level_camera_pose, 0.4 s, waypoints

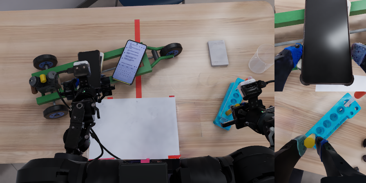R 270 747 208, -17 85 50, 95 1 31, 13. L -173 803 325, -9 66 75, 99 -1 12, 75. Camera 890, -2 94 33, 100 2 0
R568687302483585550595501531013 L457701331491566575599499512075

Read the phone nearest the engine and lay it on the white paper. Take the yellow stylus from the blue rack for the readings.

R564663305480582553594501533000 L449683331505564577599507488034
